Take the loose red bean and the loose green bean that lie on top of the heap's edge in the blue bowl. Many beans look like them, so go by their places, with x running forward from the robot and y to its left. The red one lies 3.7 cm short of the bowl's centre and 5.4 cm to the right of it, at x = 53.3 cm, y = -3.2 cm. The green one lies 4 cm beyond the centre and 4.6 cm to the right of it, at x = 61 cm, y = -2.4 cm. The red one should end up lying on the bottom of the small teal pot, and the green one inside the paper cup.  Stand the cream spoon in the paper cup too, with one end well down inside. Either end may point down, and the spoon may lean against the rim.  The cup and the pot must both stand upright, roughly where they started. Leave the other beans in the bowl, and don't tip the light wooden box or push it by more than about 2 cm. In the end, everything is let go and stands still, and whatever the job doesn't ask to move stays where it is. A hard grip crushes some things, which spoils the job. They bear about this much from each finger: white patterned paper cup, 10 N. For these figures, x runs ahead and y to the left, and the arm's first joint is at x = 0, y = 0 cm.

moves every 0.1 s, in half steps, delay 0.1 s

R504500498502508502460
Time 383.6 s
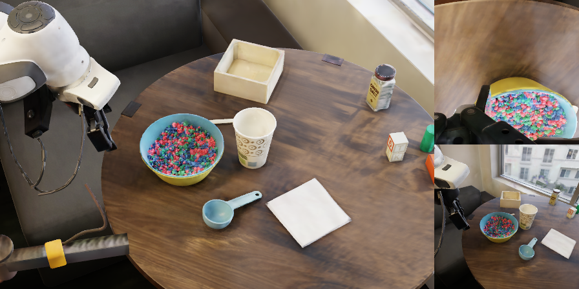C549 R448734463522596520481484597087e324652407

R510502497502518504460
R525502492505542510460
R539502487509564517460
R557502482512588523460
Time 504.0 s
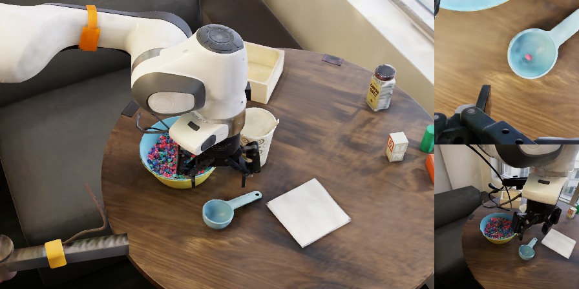C549 R500737431499600499600501502087e382653422

hold
hold
hold
hold
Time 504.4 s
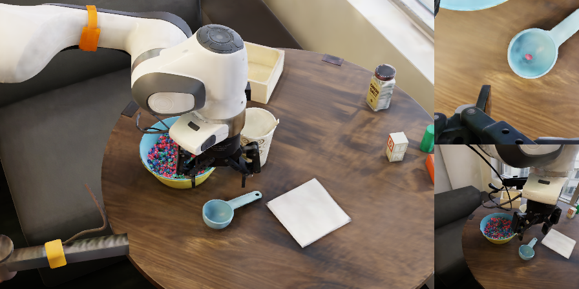C549 R500737431499600499600501502087e382653422

done
